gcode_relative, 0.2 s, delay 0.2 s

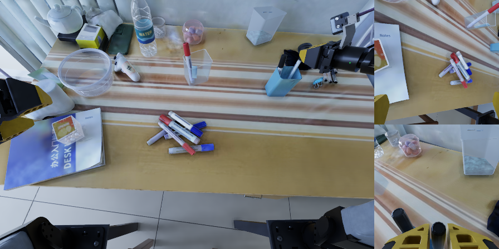R 473 -344 151, 69 56 -45, 54 -82 -20, 11. L 247 303 217, 50 -52 -70, 13 -75 65, 93. Camera 56 10 545, 43 -2 -90, -2 -100 1

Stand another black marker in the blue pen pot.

T1 G91 G1 X0.3 Y-0.2 Z0.4 A0.0 B-0.1 C-0.1 S0.0
